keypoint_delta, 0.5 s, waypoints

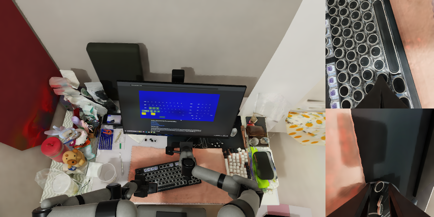R 108 1221 438, 3 77 64, 3 -64 77, 23. L -80 1194 217, 59 78 20, -4 27 -96, 0. Camera 1241, -1 87 49, 100 2 0

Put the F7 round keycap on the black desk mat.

R429423467499532385485573394 L499503498499502497499502497
